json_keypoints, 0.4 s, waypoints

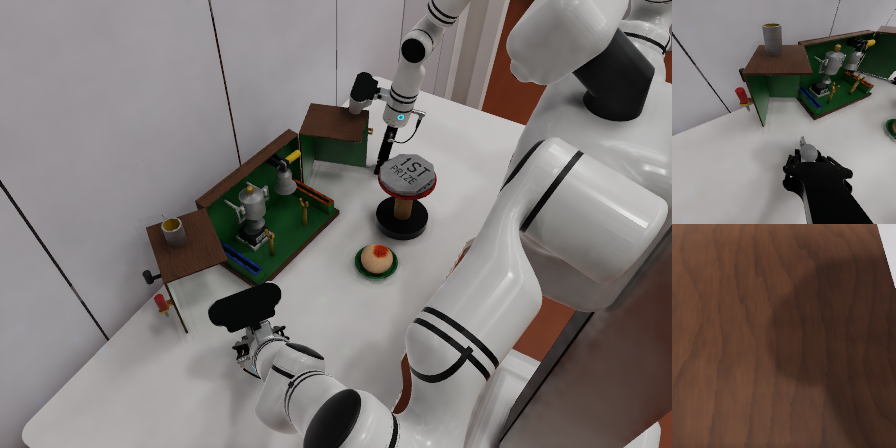R 394 -244 19, 16 5 -99, 31 -95 0, 34. L 350 286 51, 54 -35 -77, -55 -84 0, 32. Camera 6 583 849, 34 -56 -76, -85 -53 0
{"right": {"points": [374.2, -249.3, 137.6, 385.4, -218.0, 19.2, 402.1, -269.0, 19.5]}, "left": {"points": [285.4, 328.6, 143.0, 335.7, 264.6, 51.1, 363.9, 307.9, 50.9]}}

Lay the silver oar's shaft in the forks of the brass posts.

{"right": {"points": [374.3, -249.3, 137.6, 385.4, -217.9, 19.2, 402.2, -269.1, 19.5]}, "left": {"points": [287.6, 329.6, 148.9, 340.4, 268.9, 57.2, 364.5, 305.8, 57.2]}}
